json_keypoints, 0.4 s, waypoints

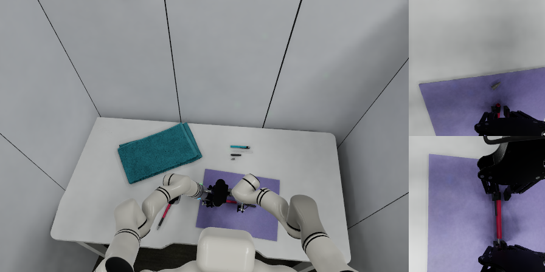R 365 -76 15, 15 -2 -99, 98 -10 15, 9. L 376 20 22, 11 -45 -89, 98 -11 18, 18. Camera -44 44 1316, 48 3 -87, 5 -100 -1
{"right": {"points": [347.1, -73.8, 133.1, 351.3, -74.5, 12.3, 379.7, -77.4, 16.8]}, "left": {"points": [362.9, 74.2, 128.1, 395.2, 18.4, 25.1, 357.7, 22.5, 18.3]}}

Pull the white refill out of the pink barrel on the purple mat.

{"right": {"points": [347.2, -73.5, 130.0, 352.6, -74.4, 9.4, 378.4, -77.0, 13.4]}, "left": {"points": [362.1, 73.6, 123.3, 393.1, 17.8, 20.1, 357.8, 21.6, 13.8]}}
